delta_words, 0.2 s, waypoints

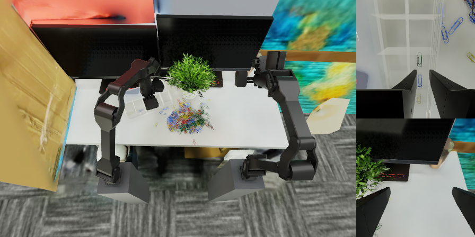R 329 617 538, -1 67 75, 100 -2 3, 86. L -141 818 537, -1 100 -2, 36 -2 -93, 17. Camera 890, 1 88 47, 100 -2 0

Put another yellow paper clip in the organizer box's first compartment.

R right 0 L up 23 away 1 tipaway 0 close 1
